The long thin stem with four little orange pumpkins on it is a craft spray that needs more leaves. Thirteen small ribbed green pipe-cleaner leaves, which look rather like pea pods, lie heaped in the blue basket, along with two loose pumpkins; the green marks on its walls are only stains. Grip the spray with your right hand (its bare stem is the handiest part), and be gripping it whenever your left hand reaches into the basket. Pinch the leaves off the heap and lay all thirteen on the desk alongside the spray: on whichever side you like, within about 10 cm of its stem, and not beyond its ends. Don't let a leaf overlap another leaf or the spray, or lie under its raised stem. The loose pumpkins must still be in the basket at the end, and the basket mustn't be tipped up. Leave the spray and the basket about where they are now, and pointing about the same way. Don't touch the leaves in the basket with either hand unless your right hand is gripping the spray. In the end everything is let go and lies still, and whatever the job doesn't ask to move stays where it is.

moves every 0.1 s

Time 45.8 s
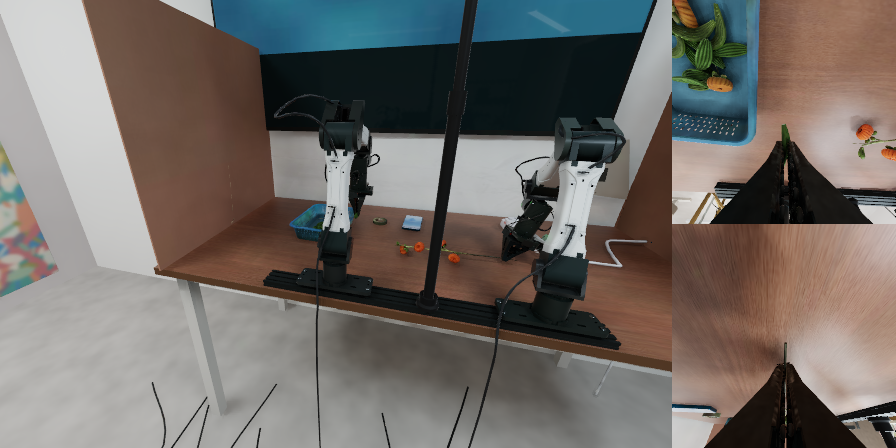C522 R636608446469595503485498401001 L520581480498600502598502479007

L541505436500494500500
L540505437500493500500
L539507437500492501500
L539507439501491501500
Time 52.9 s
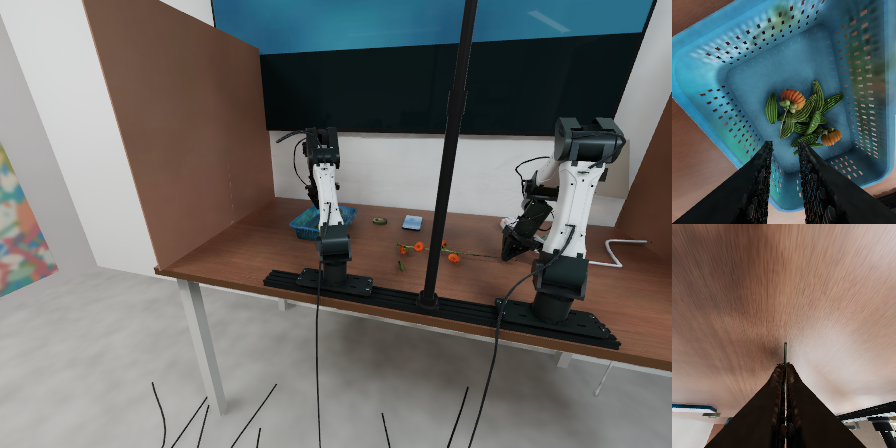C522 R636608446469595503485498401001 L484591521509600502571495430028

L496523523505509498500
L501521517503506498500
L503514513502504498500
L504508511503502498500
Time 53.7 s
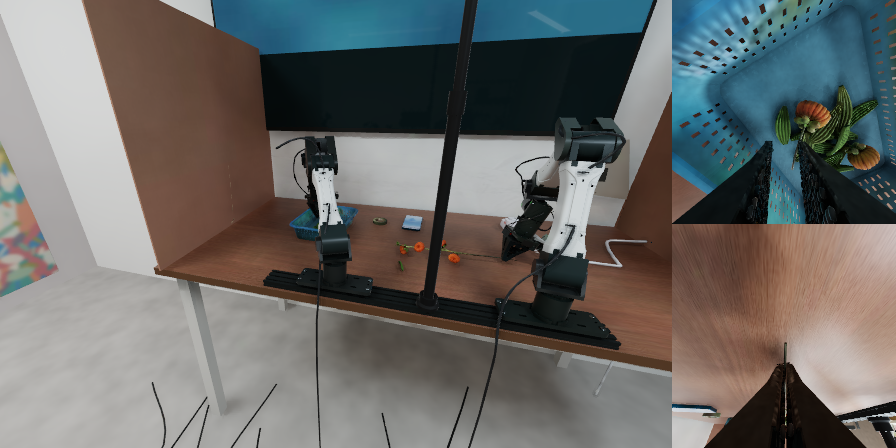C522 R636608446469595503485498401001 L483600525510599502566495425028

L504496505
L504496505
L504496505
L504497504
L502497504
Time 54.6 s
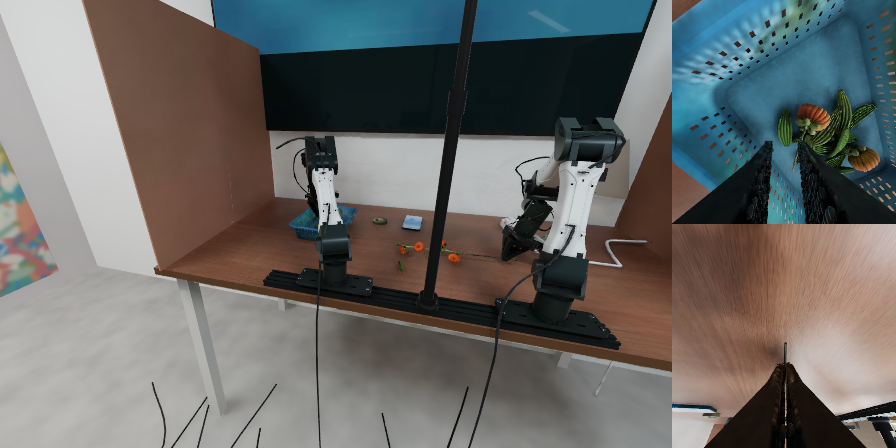C522 R636608446469595503485498401001 L483600526511599504566495425028

hold
hold
L500503500498498503500
L500507500497497507500
L499512499496495510500
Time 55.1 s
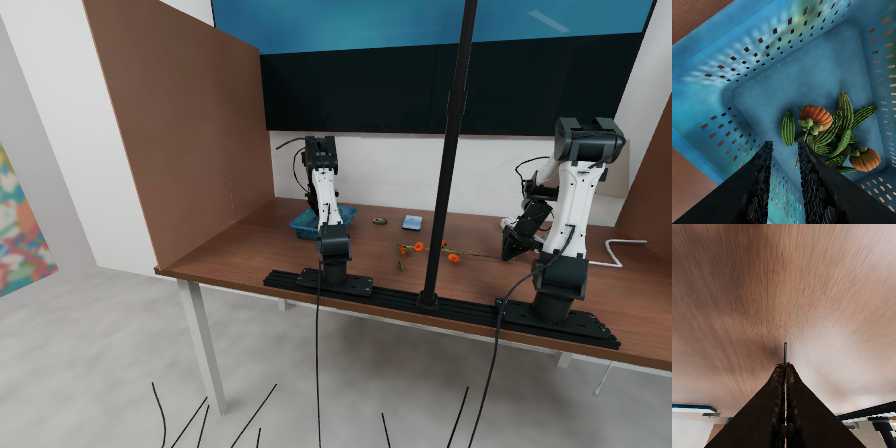C522 R636608446469595503485498401001 L483599527509599505567497426028

L499518496494494513500
L498519495494495511500
L496519496496496508500
L495519495497497506500
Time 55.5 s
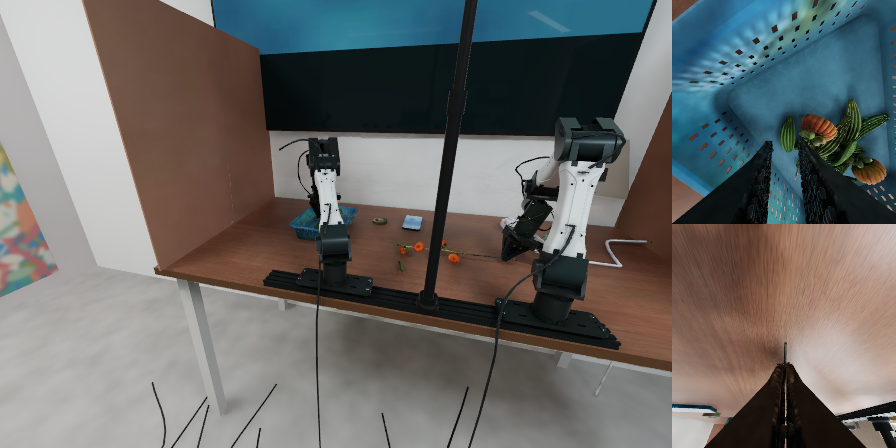C522 R636608446469595503485498401001 L484602528503600504569501428028

L496520493496498504500
L498521489494498503500
L498521490495498503500
L498520489494498503500
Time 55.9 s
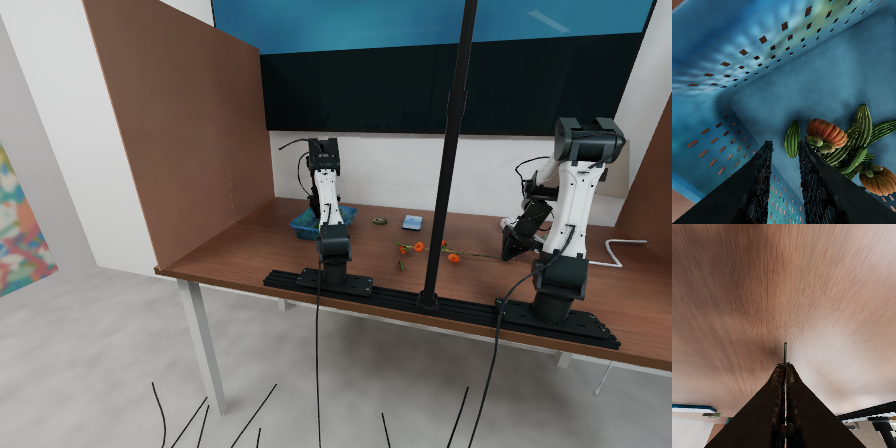C522 R636608446469595503485498401001 L483604529502600505569502428028

L498517488494499503500
L498514489494499503500
L499514489495499503500
L499513490495499503500
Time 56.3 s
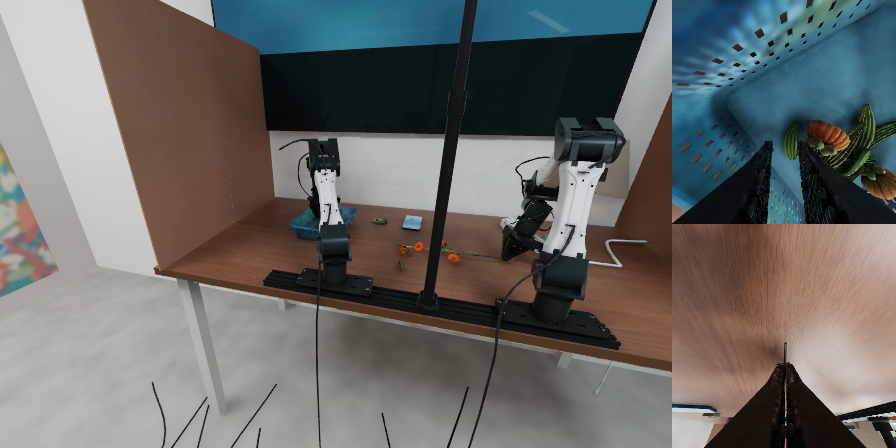C522 R636608446469595503485498401001 L483605528502600504569502428028

L499513489495499503500
L499510492496499503495
L500507495497499502495
L500504498498499501494
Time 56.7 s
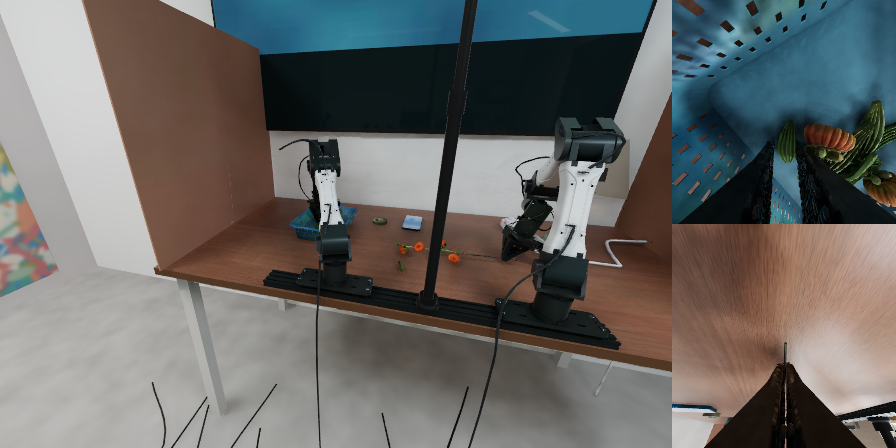C522 R636608446469595503485498401001 L483608526499600501570501429024

L500502499499500500494
L500500501500500500494
L500499501501500500494
L503495501501500500494
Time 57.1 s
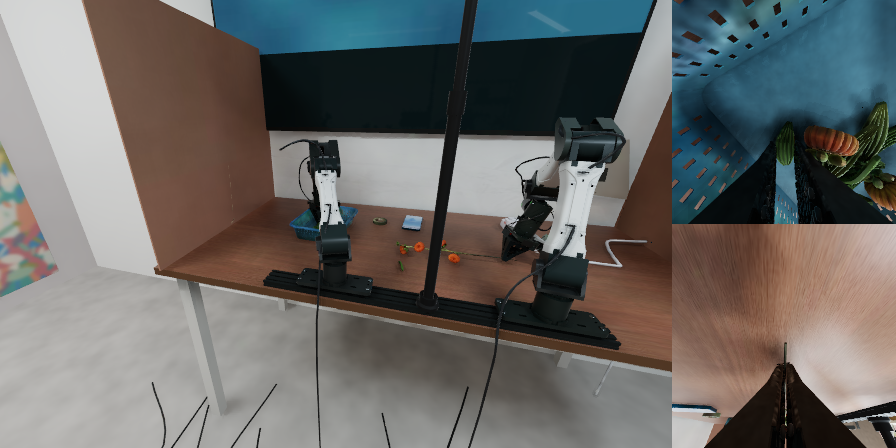C522 R636608446469595503485498401001 L483609526499600500570500429019

L505491500500500500495
L507484500500500500495
L508475501501500499507
L506464506505500500500
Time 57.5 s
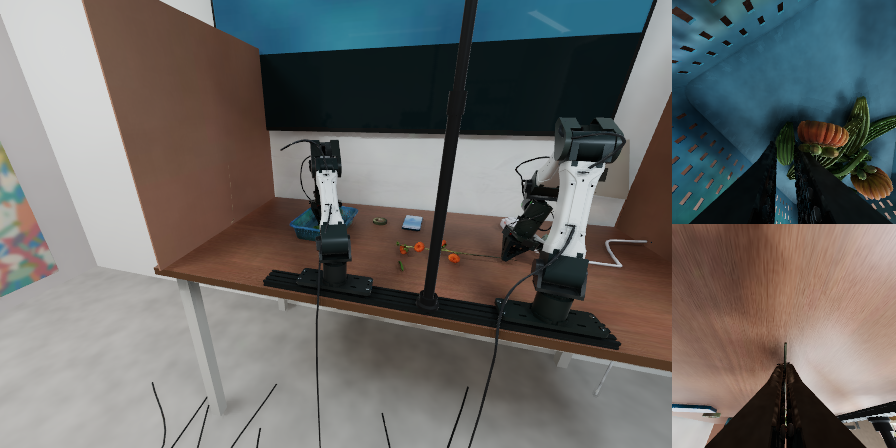C522 R636608446469595503485498401001 L485607524499600495570497429018

L503454508508500500500
L503442507510493500500
L503428508513486501500
L501426501511478501500
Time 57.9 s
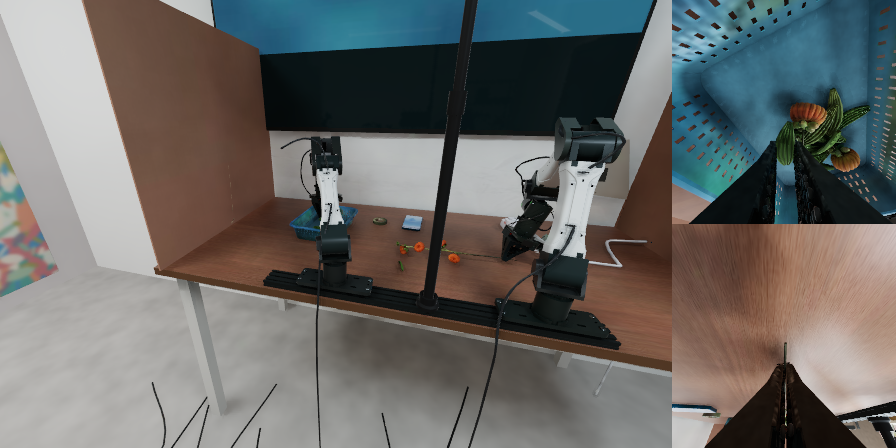C522 R636608446469595503485498401001 L486598522499600495575497434018

L498431490507473501500
L493449477505469500500
L488462469507467501500
L488471466506469500500
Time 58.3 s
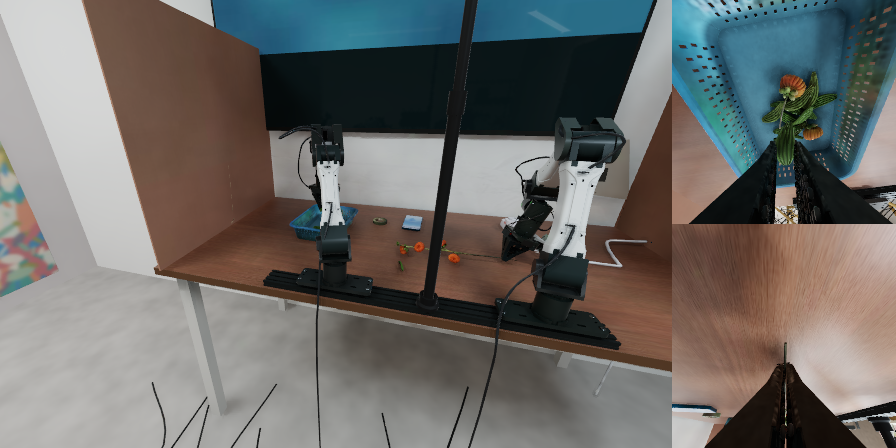C522 R636608446469595503485498401001 L486587513499600494590499457018

L485475469505472500500
L487481483505481500500
L491484493505488500500
L494485499505494500500
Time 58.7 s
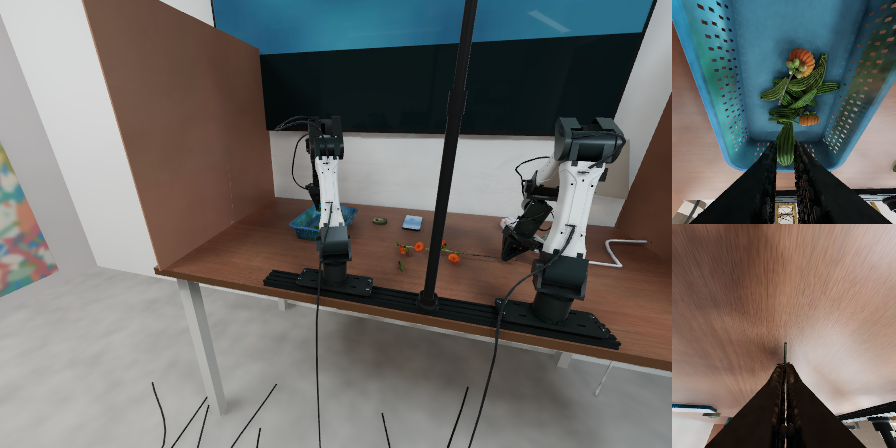C522 R636608446469595503485498401001 L484586507499600494596499473018

L495484500505496500500
L495484500505497500500
L495484500505497500500
L495486501505498500500
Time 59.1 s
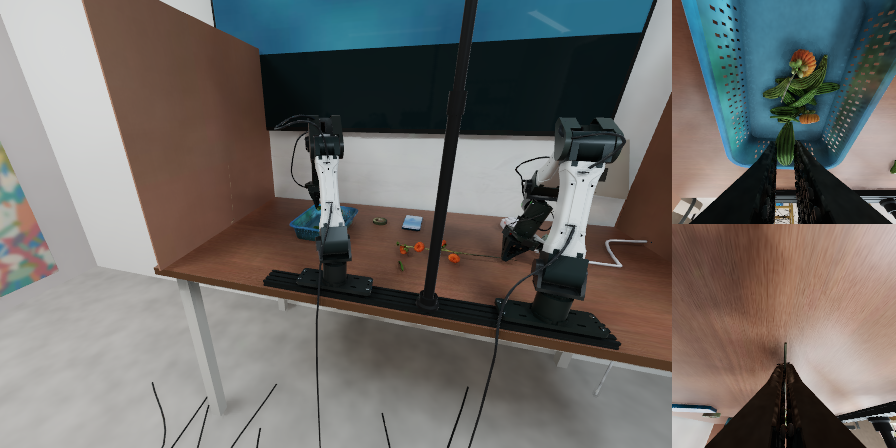C522 R636608446469595503485498401001 L483583507498600497597501476018

L497491501503499500500
L499497500
hold
hold
L510502491
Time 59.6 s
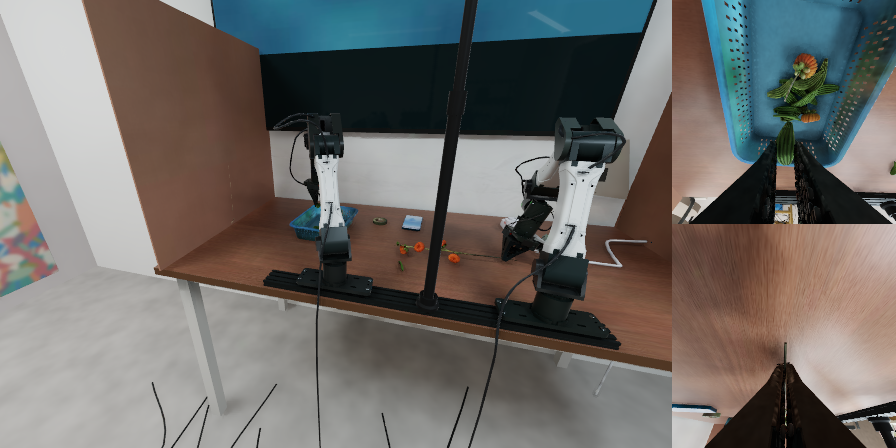C522 R636608446469595503485498401001 L482582507498600499597501476018

L519502482
L535500469500499500500
L549497462
L561497454501499500500
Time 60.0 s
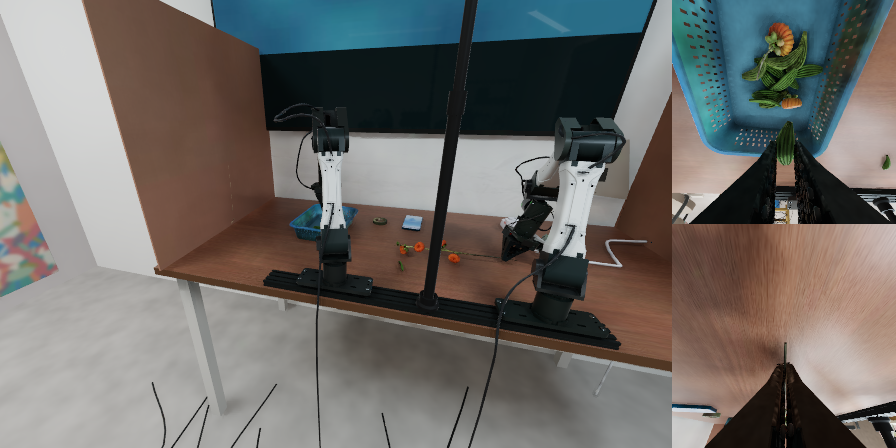C522 R636608446469595503485498401001 L490583498498600498597501477019

L563499451501497500500
L563502449500495500500
L563503448500494500500
L562503448500494500500
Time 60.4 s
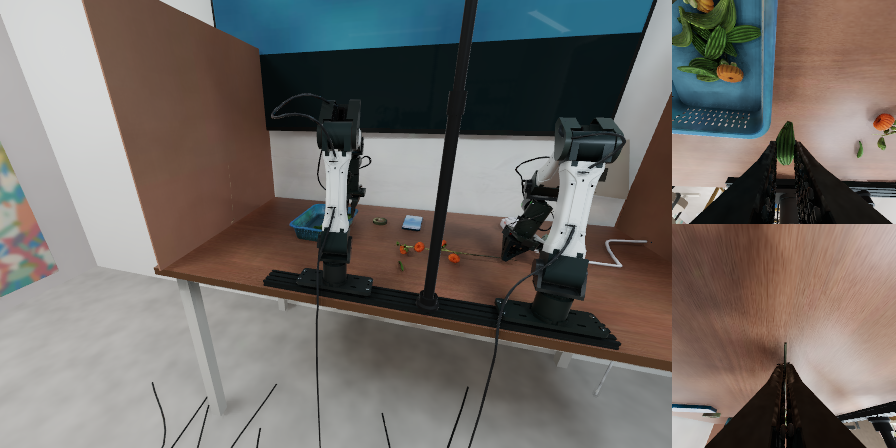C522 R636608446469595503485498401001 L514582478497600499597502476019

L562503447500493499500
L561503448500492499500
L561503447500491499500
L562504446499491500500
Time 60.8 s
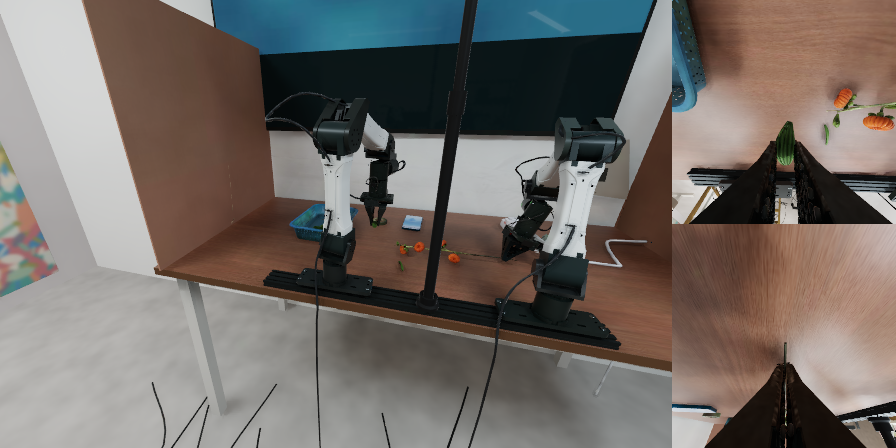C522 R636608446469595503485498401001 L534582460497600500597503475019

L562504445499490500500
L558509447499489500500
L554514450499489500500
L542530460498489501500
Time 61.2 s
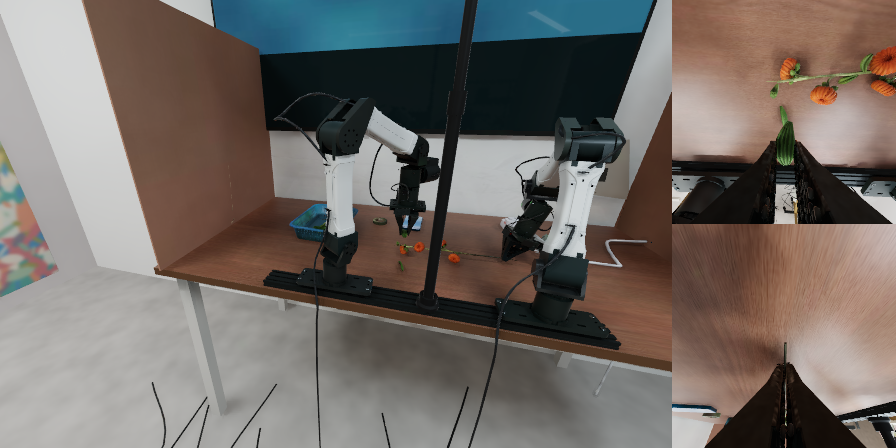C522 R636608446469595503485498401001 L554584444500600502598500478019

L530545469497490503500
L513551480496492504500
L503551486496494505500
L498543491497497505500
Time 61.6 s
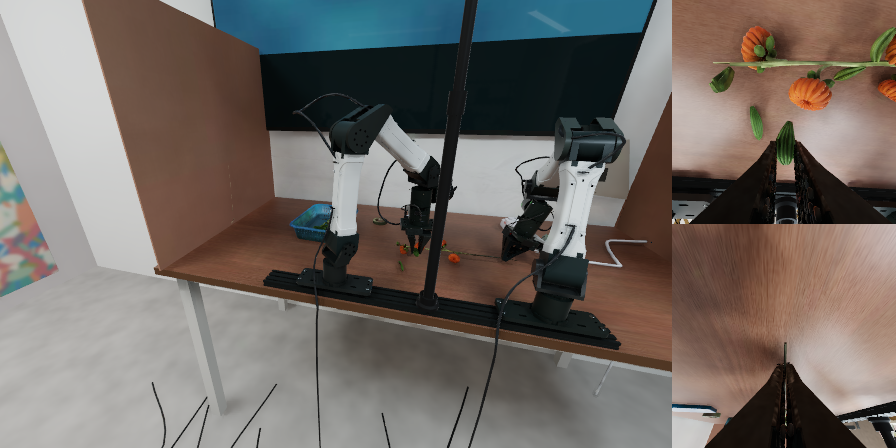C522 R636608446469595503485498401001 L561598440501600501599499487019

L497538491497499505500
L497529491498501505500
L497523492498501504500
L498516493498502504500
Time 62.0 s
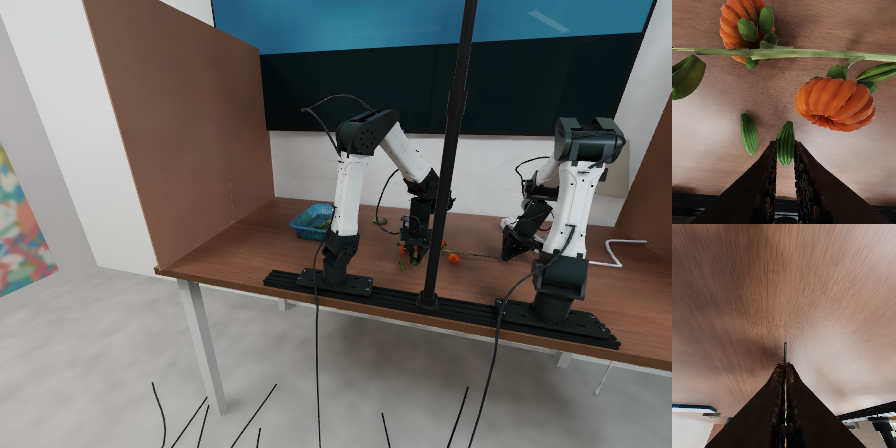C522 R636608446469595503485498401001 L561604439500600501599500488019

L497512494498502504500
L498511494498502504500
L498510494498502504500
L498511494498502504515
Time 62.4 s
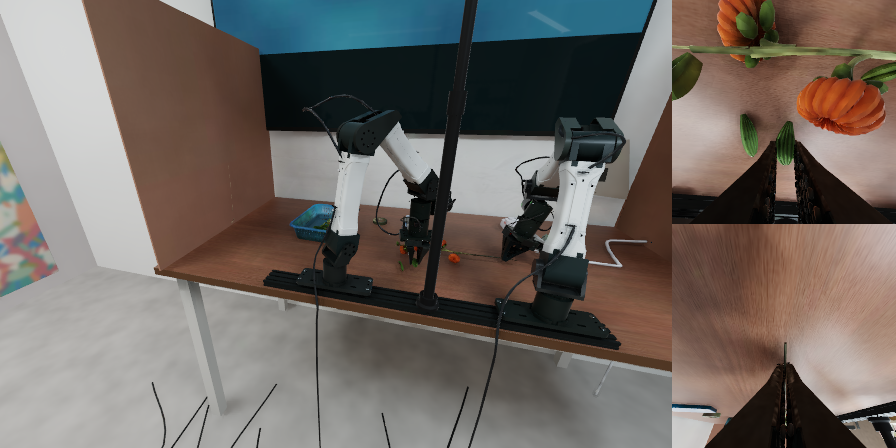C522 R636608446469595503485498401001 L560605439499600500599501488021

L498510494498502503515
L499508495499502502508
L500506496
L499505496
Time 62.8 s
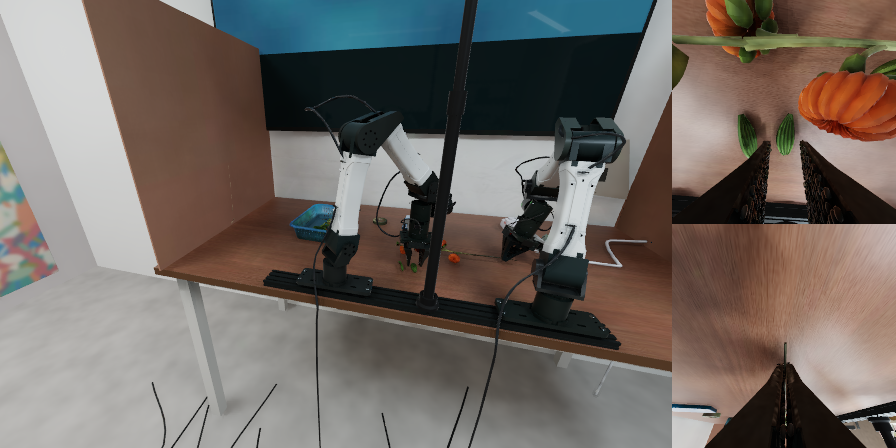C522 R636608446469595503485498401001 L560607438498600500599502487032

L499505497
L499503498
L500502499
hold
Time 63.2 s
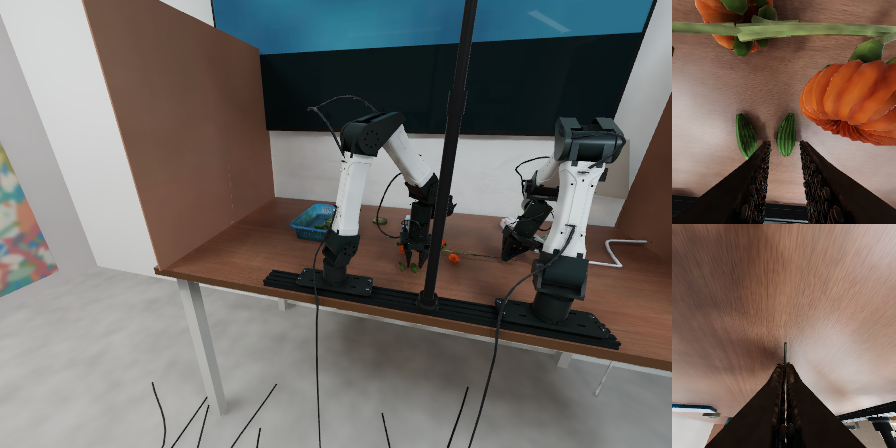C522 R636608446469595503485498401001 L560607437497600499599503487032

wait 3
L500494500
L500489500
L502475500
L504460502
L506442513503491495500
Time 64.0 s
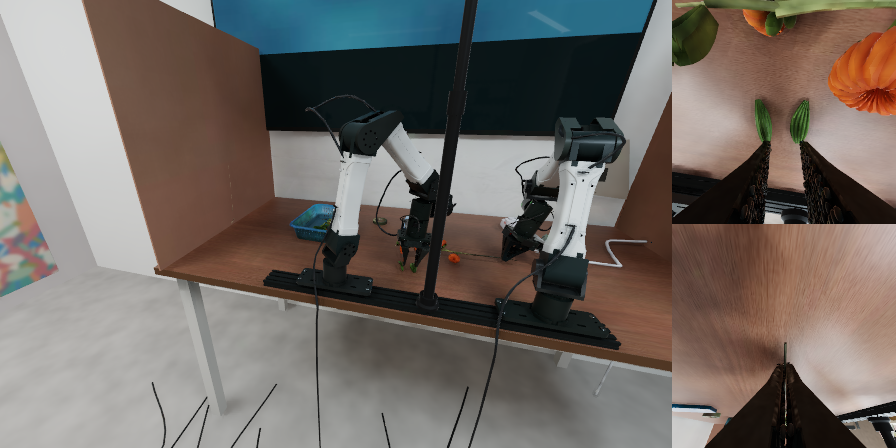C522 R636608446469595503485498401001 L556603436490599496599509486032

L506430522504482492500
L491441540505473492500
L477456556505467493500
L464473564504466495500
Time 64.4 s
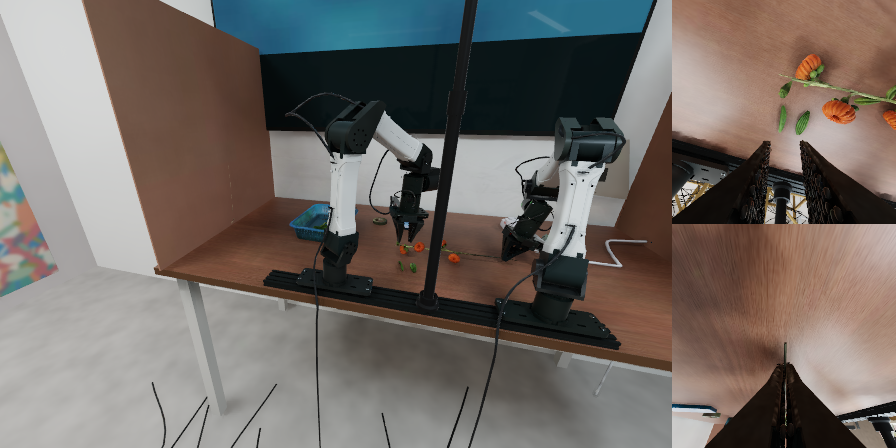C522 R636608446469595503485498401001 L550588447494600496599506513032

L459481566503468496500
L457485566504469496500
L457488566503470497500
L456492565502471499500
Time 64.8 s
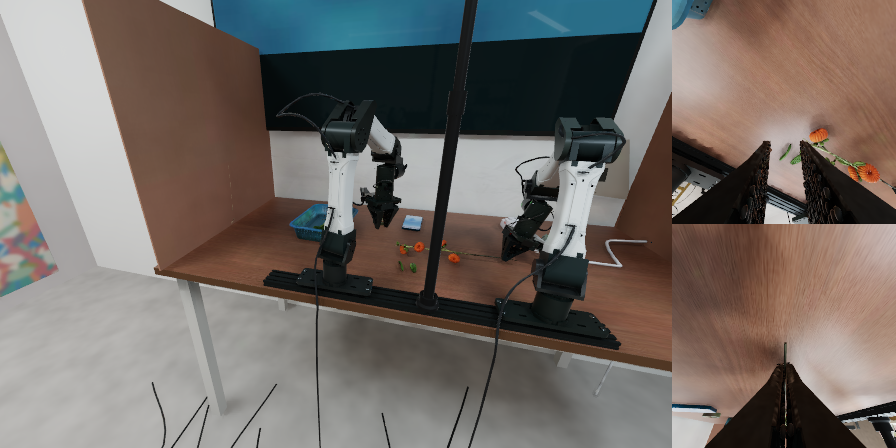C522 R636608446469595503485498401001 L534586468498600496588504548032

L455493566502471499500
L453492565502470499500
L452491566502469500500
L452492565502469500500
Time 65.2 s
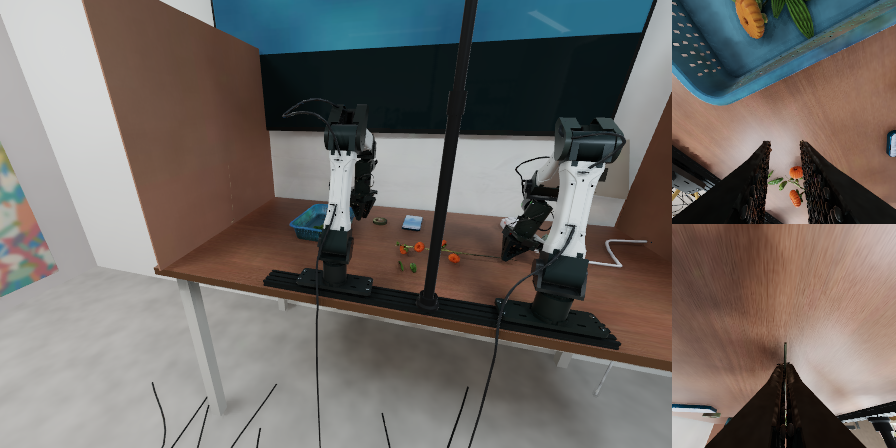C522 R636608446469595503485498401001 L519586489499600495568505573032

L452494564503469500500
L456502557503470500500
L460510550502471500500
L470521535501478501500
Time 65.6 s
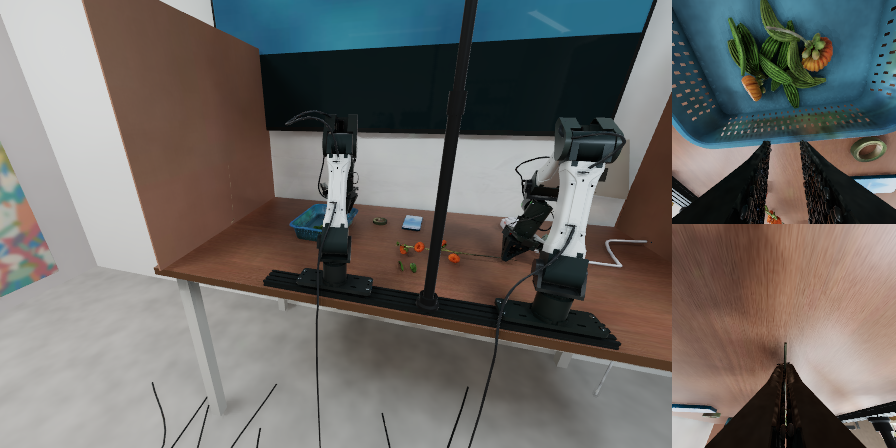C522 R636608446469595503485498401001 L505590506500600495544504590032

L478528524501484501500
L486527515502490501500
L489524509502494501500
L490520501500495501500
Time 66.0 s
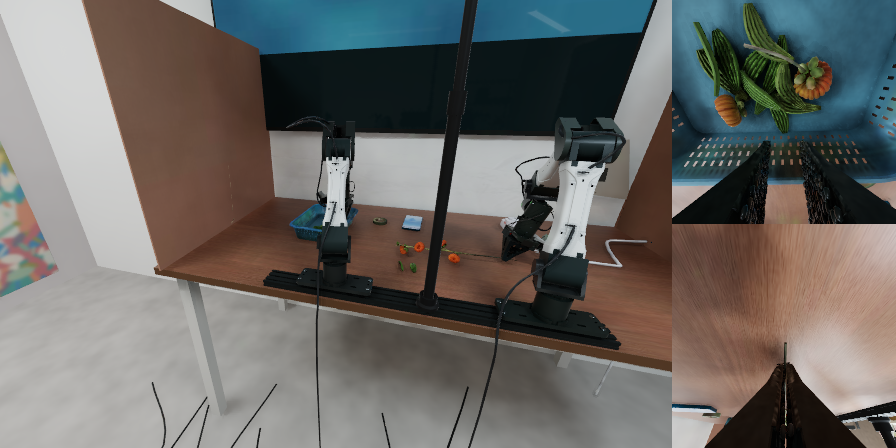C522 R636608446469595503485498401001 L503599512501600498537502593032

L490518498498496501500
L490511498498496501500
L490505499499496501500
L490502500500496501500
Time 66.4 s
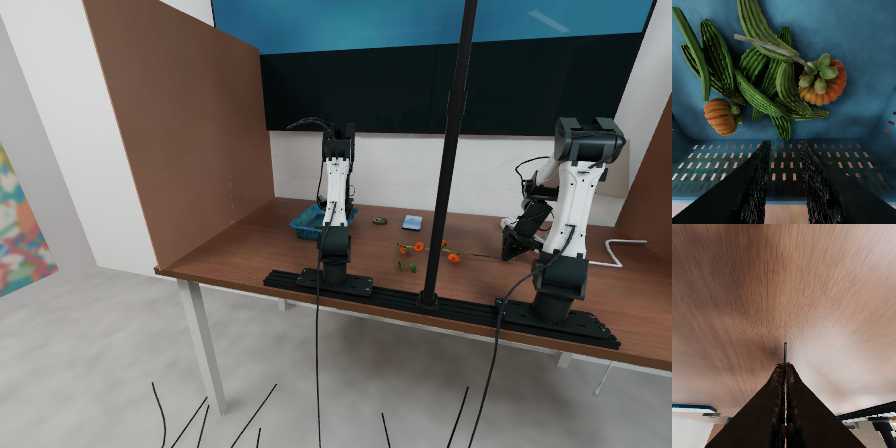C522 R636608446469595503485498401001 L503603511501600496537503593032

L490501500500496501500
L490501500499496501500
L490501500499497501500
L491500500
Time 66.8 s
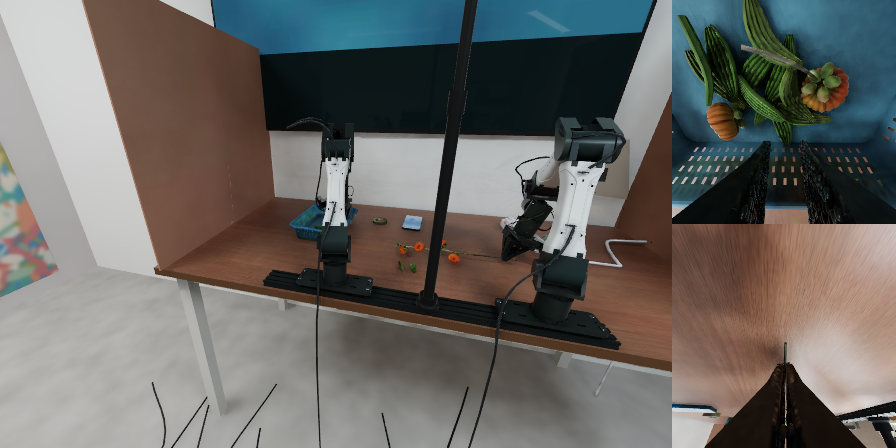C522 R636608446469595503485498401001 L502603511501600496535503594032

L495500501
L497499501
L499499501
hold
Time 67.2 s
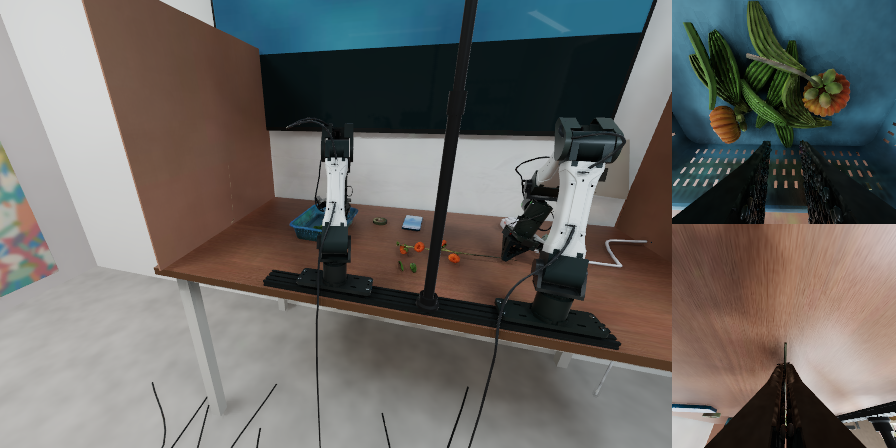C522 R636608446469595503485498401001 L501603511500600496534503594032

L499499501
L499499501
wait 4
L500499502
hold
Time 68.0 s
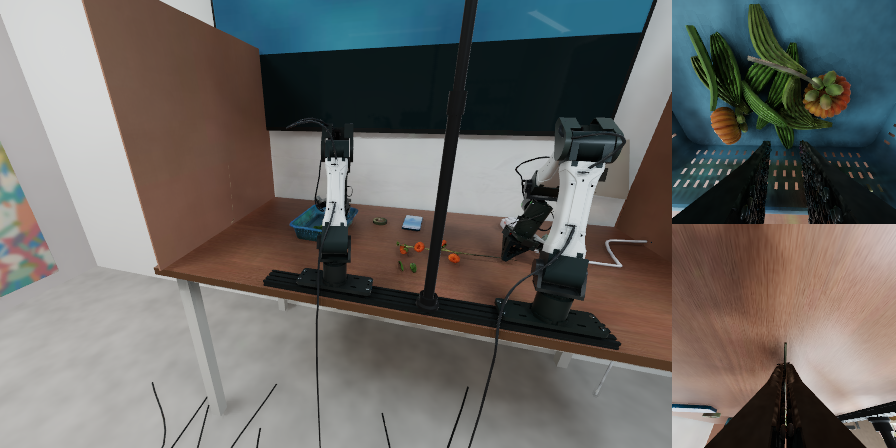C522 R636608446469595503485498401001 L501603511500600496534504594032

hold
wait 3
L500503499
L501507497501501500500
L500513497
